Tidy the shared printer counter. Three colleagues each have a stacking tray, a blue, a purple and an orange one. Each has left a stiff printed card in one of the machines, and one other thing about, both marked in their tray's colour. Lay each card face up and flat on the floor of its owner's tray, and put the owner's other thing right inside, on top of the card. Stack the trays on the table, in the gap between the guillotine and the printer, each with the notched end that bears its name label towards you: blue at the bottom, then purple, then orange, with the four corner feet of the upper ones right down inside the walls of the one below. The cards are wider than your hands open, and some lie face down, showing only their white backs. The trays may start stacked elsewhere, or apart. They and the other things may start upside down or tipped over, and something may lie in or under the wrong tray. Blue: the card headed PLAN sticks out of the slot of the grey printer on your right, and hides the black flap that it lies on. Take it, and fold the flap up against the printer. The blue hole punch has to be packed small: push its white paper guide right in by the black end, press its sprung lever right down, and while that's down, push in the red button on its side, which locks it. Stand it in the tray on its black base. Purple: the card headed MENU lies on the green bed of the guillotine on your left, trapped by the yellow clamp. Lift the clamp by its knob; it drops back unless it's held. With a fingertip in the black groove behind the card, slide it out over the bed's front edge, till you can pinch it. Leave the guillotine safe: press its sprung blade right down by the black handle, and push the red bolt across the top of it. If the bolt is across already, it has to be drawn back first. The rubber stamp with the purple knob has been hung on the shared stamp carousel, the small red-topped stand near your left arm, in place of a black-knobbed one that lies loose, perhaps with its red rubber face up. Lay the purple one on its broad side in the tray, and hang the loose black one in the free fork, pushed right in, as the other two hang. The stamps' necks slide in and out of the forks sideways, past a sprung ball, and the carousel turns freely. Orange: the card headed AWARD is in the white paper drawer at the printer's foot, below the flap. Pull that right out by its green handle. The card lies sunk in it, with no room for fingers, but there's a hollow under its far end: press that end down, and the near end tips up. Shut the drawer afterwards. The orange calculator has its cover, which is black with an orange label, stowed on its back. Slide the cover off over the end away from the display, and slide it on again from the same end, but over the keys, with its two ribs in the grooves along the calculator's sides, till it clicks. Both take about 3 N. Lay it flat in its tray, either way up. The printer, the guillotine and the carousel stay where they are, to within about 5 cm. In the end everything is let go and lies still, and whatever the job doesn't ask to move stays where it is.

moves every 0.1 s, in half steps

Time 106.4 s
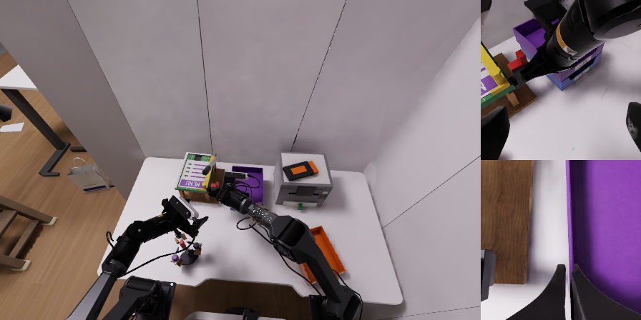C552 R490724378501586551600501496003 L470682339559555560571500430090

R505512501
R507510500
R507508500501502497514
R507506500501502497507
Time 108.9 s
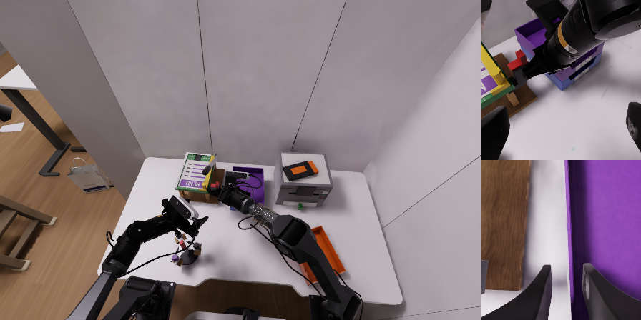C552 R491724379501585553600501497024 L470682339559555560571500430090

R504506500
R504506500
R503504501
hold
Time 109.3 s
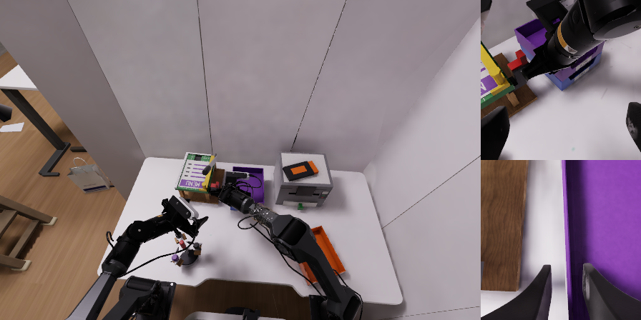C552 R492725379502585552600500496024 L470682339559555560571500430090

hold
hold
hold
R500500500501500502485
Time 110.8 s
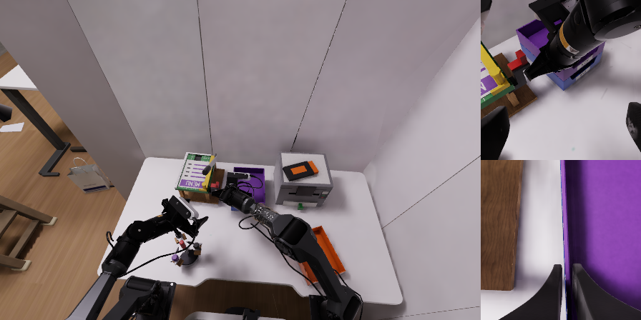C552 R493726379502586551600500496008 L470682339559555560571500430090

R514494508
R513494506
R511494507
R511494507
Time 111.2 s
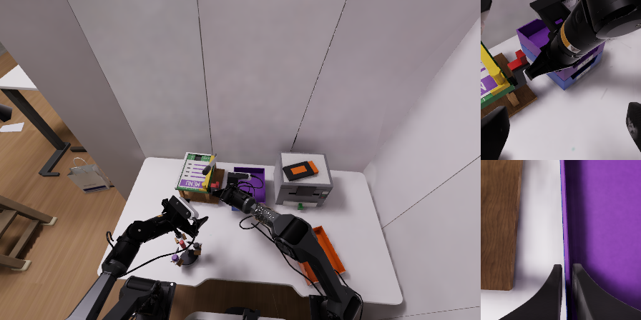C552 R493726379502586551600500497008 L470682339559555560571500430090

R507494508502500499516
R501494509502500499516
R499494505502500499508
R494494501
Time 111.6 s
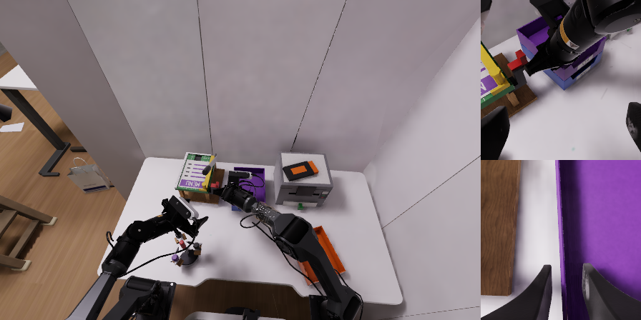C552 R494725380502586552600501496023 L470682339559555560571500430090

R493498500
R493498500
R493498500
R495500499
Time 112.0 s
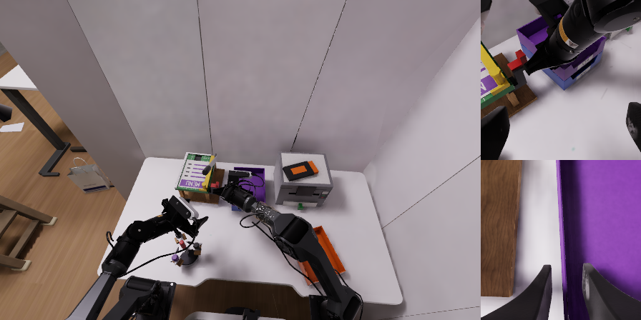C552 R494725380502586552600501495023 L470682339559555560571500430090

hold
hold
hold
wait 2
R499474487 L487492529492492502460
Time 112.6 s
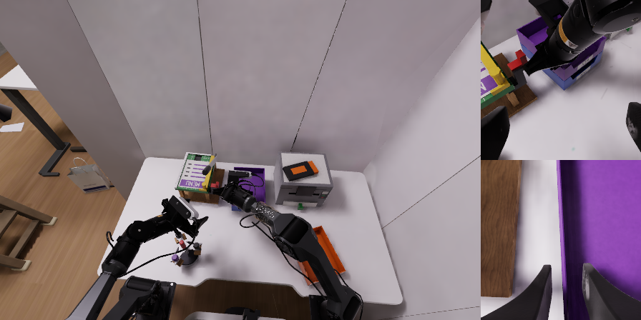C552 R494725380502586552600500496023 L470681340559555560571499430082

R498448473 L471484557483484503460
R495424464496482512512 L440478599472468503460
R492408456492466526512 L412480625461456505460
R497408472500452542506 L400490646457452507460
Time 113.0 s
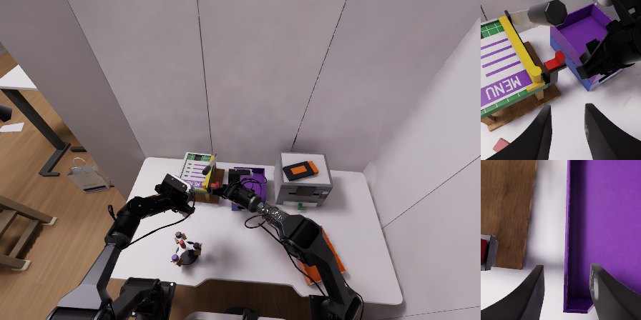C552 R493714374492587549600506507035 L460679357547565560583491445015

R503410493509448555500 L398500654457452509476
R509404518534454557500 L424510657461460512500
R508394530553462557500 L446516660464466514500
R467408527564470548500 L477536660471472515500
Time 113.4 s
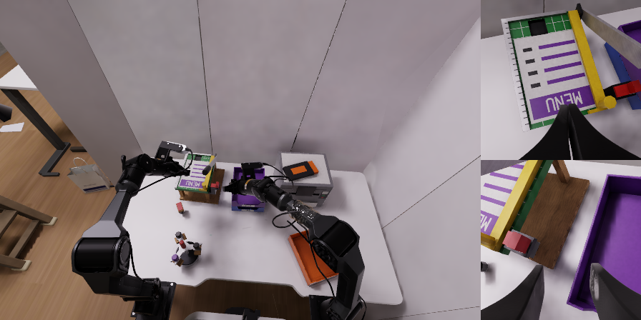C552 R495699375455571554589529536035 L448681386529580553594487467000

R429426521567474539500 L500550661475474517500
R408458506557482525500 L518576652480476517500
R404482495548486514500 L527592647482476517500
R404518483546496498500 L528596621487480517500
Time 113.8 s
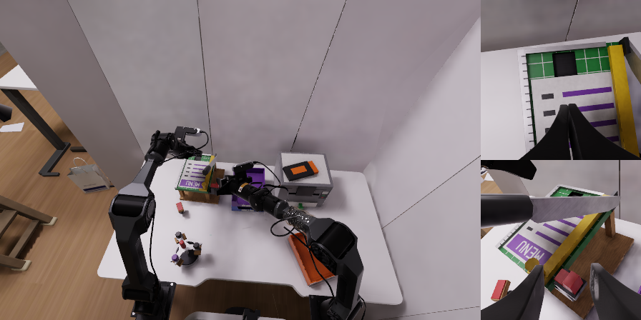C552 R480693375439545565578525557035 L451696413515588545598493480000

R403540478553506487500 L526594599489482516500
R432548480548514479500 L517570564493486511500
R462544483541518475500 L510548541496490509500
R490518494525516487500 L502520520499494505500
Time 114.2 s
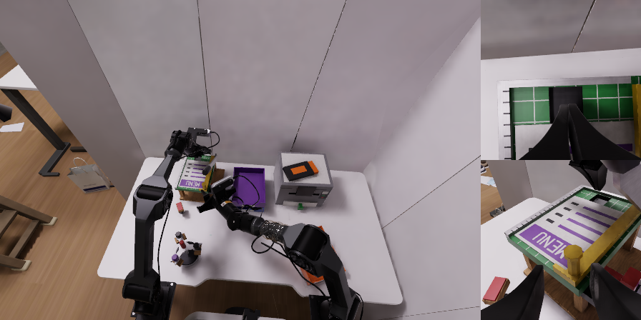C552 R467703369444536575580502560035 L455710423508591541599498487000

R505496509514512496500 L497502511
R510488513507510503500 L494494506
R509488511502508503500 L495492503
R509492511502508503500 L494494501
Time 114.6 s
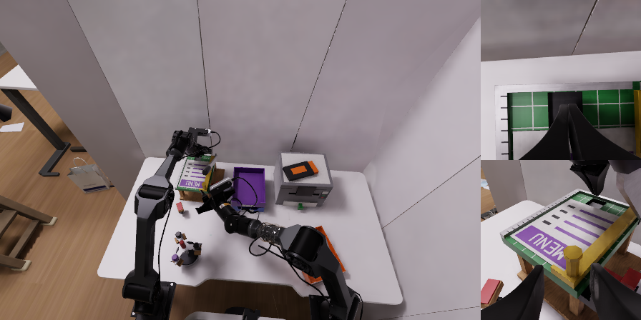C552 R467703369446534577582498558035 L455710424507591542599498487000

R511494510502506503500 L494494501
R507494508 L497494502
R505498504 L497496502
hold
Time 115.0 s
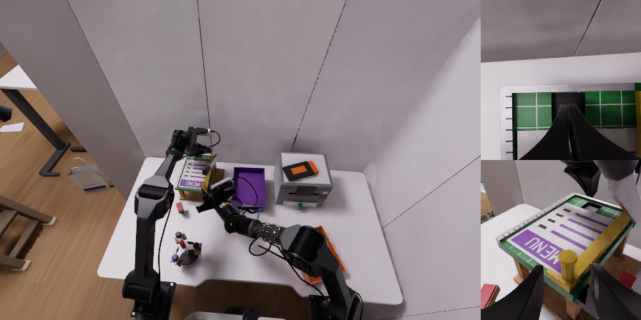C552 R468702370447532579583498556035 L455709424506591542599499488000

hold
hold
hold
R489514521 L502520503500500500506
